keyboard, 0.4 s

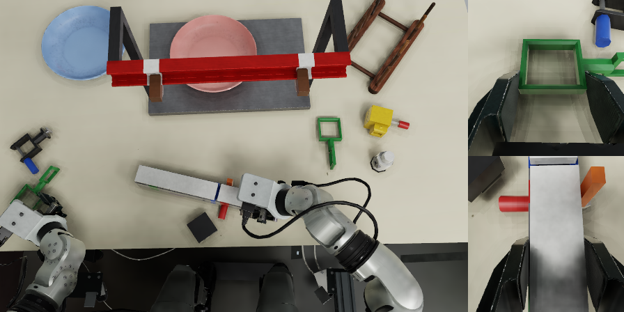R 25 806 145, -65 74 17, 24 -1 97, 38. L -404 815 133, -65 50 58, 61 -12 78, 50. Camera 830, 0 96 28, 100 0 0

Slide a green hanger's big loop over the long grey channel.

R> a1 r4 x38 L> a1 r6 x41
